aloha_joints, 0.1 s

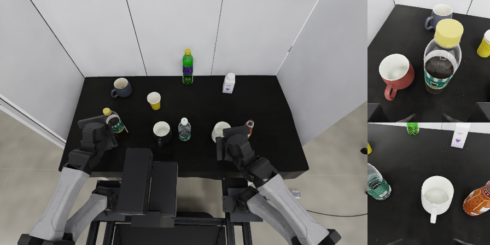R joints 33 43 45 -44 17 16, 203 -215 146, 75 14 -65, 17 -98 -2, 74. L joints -11 49 48 -41 -18 -17, 243 298 154, 75 17 -64, 24 -97 2, 40. Camera -95 -45 934, 48 2 -88, 1 -100 -2
[-0.193, 0.851, 0.832, -0.723, -0.320, -0.304, 0.54, 0.585, 0.755, 0.780, -0.772, 0.295, 0.285, 1.00]

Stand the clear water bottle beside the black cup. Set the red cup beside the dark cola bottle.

[-0.190, 0.846, 0.819, -0.744, -0.321, -0.302, 0.54, 0.583, 0.752, 0.784, -0.807, 0.289, 0.277, 1.00]
